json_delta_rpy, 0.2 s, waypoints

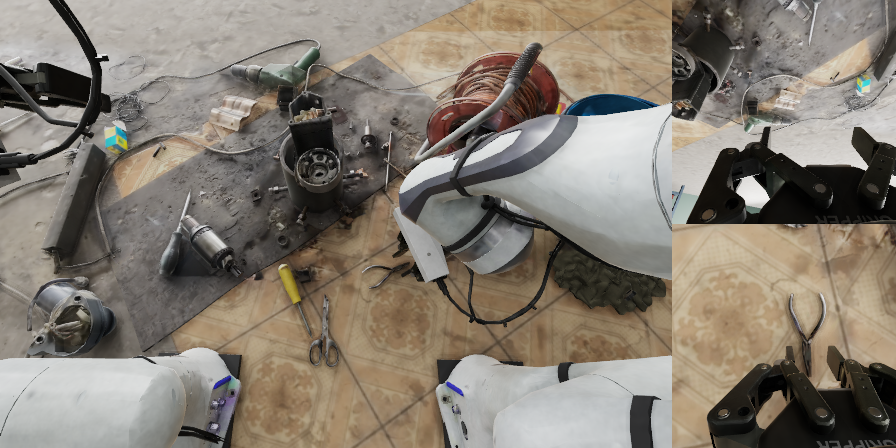R 253 -139 35, -15 38 -91, 93 37 0, 42. L 350 339 403, 50 -2 -86, 1 100 -2, 88. Camera 67 -5 705, 38 2 -92, 2 -100 -1

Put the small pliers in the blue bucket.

{"right": {"position": {"x": 2.2, "y": 0.2, "z": -2.1}, "rotation": {"roll": -0.1, "pitch": -0.2, "yaw": 0.2}, "grip": 0.48}}
